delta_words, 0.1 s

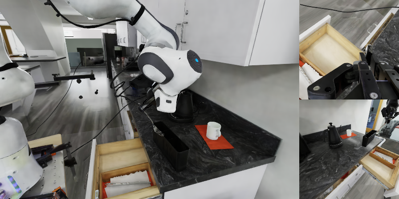R -30 276 603, -45 68 58, 59 -26 77, 12. Camera 724, 0 36 93, 100 -1 0

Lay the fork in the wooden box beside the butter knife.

R left 45 down 60 near 60 tipaway 1 ccw 10 tipright 8 close 12
